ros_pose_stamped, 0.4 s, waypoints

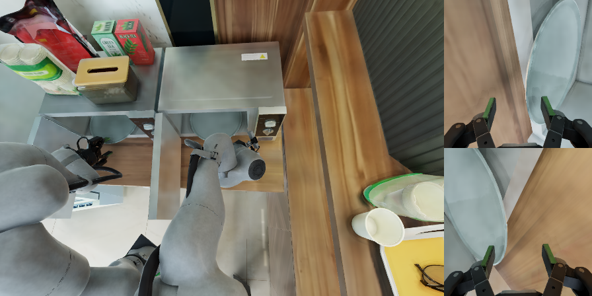R 607 227 64, 24 60 -76, -30 -69 -65, 70. L 304 706 65, 69 23 -69, 65 24 72, 67. Camera 366 -9 956, 24 25 -94, 55 -83 -8
right_pose: {position: {x: 0.6065, y: 0.2269, z: 0.0639}, orientation: {x: -0.918, y: 0.189, z: -0.062, w: 0.342}}
right_gripper: {position: 0.0701}
left_pose: {position: {x: 0.3044, y: 0.7055, z: 0.0648}, orientation: {x: 0.528, y: 0.752, z: 0.318, w: 0.232}}
left_gripper: {position: 0.0666}

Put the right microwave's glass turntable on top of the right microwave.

right_pose: {position: {x: 0.6279, y: 0.2383, z: 0.0657}, orientation: {x: -0.836, y: 0.205, z: -0.125, w: 0.493}}
right_gripper: {position: 0.0562}
left_pose: {position: {x: 0.3136, y: 0.7156, z: 0.0639}, orientation: {x: 0.465, y: 0.701, z: 0.453, w: 0.296}}
left_gripper: {position: 0.0530}
